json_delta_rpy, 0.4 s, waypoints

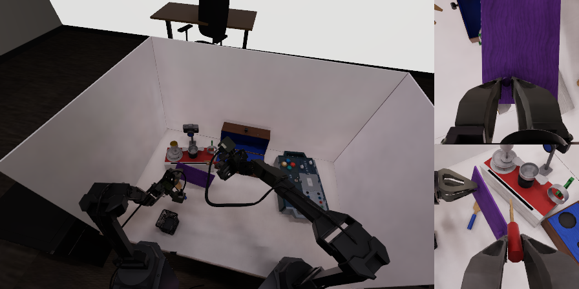R 381 33 303, 42 58 -70, 80 -60 -1, 13. L 404 222 166, 85 -39 -35, -24 31 -92, 12. Camera -66 26 987, 63 3 -78, 9 -100 3

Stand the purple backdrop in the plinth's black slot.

{"right": {"position": {"x": 1.1, "y": 2.3, "z": 10.9}, "rotation": {"roll": 0.8, "pitch": -1.6, "yaw": 0.0}, "grip": 0.00}, "left": {"position": {"x": 28.4, "y": 40.0, "z": 18.6}, "rotation": {"roll": -14.0, "pitch": -10.3, "yaw": -3.5}, "grip": 0.00}}
